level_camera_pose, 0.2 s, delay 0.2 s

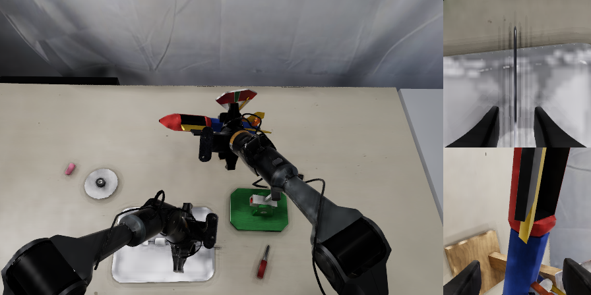R 35 752 462, -29 69 66, 1 -69 73, 64. L -36 888 204, 25 97 -3, -10 0 -100, 25. Camera 926, 4 88 48, 100 -4 0
R509688366471569566501431573064 L491722301525597497490500400025

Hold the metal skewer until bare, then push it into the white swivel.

R509688366471569566501431573065 L491726301525597498492501400024
